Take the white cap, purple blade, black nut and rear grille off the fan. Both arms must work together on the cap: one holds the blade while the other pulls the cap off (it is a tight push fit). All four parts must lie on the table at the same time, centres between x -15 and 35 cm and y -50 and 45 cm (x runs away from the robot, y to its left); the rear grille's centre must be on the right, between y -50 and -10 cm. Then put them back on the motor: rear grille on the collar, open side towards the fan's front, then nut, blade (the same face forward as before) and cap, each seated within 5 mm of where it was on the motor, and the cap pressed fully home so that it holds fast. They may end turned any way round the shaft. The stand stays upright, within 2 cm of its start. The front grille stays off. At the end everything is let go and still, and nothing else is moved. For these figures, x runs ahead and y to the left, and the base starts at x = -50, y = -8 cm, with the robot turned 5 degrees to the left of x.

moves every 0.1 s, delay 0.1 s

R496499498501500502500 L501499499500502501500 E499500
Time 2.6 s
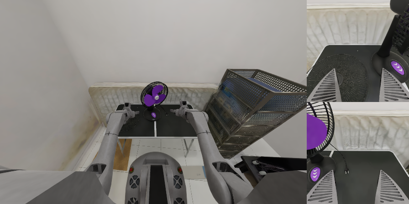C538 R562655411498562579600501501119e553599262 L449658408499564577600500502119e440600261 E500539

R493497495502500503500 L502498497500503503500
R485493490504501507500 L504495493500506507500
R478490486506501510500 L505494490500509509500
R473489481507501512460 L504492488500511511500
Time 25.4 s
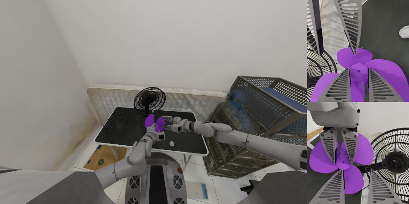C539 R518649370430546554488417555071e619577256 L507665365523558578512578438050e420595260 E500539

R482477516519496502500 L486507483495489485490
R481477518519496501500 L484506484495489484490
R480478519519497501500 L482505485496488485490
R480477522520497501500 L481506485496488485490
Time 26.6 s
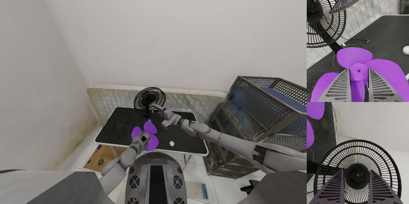C539 R500627391424503564487401489071e601590266 L486673352524559577577537448050e416593224 E500539

R499498503 L471517496495488485490
L470521498495488486490
L472522500495489487490
L481515500497493492490
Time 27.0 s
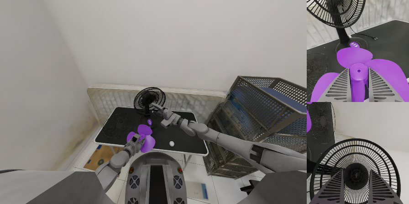C539 R499626392424502565487402488071e599590266 L475679351524559577590516459050e417591218 E500539

L485514502498495494490
L486515502498495494490
L485515504498495495490
L489510504499496497490
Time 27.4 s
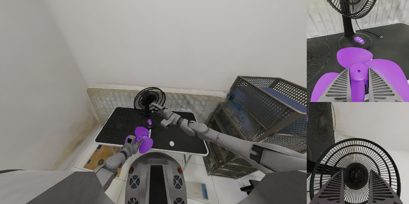C539 R499626392424502565487402488071e599590266 L470686351525560576594505466050e418592217 E500539

L491508504500497498490
L492508504500498498490
L493507504
L494505504500498500490
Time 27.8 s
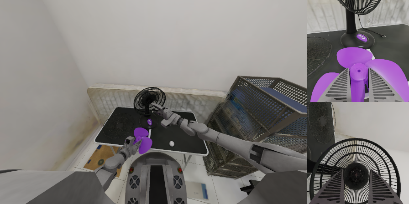C539 R499626392424502565487402488071e599590266 L468689351525559577595501468050e419593218 E500539

L494505503
L494505503500498500490
L495505503
L496504504
